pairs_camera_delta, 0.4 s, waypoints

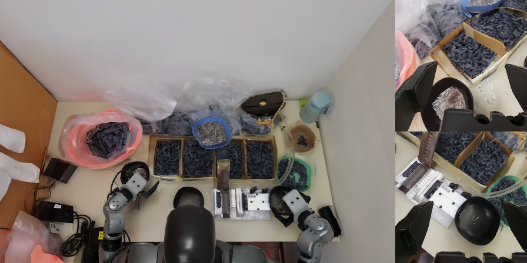R 282 228 936, -35 -28 89, 82 -55 15, 82. L -174 153 998, 52 -48 71, 71 71 -5, 82. Camera 1120, 0 -39 -92

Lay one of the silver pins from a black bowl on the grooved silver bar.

R: position x=+12 y=+3 z=+18 rotation rx=-6.2 ry=+4.0 rz=-11.5 grip=-54 | L: position x=+31 y=+21 z=+4 rotation rx=+0.3 ry=-7.1 rz=+26.1 grip=-54
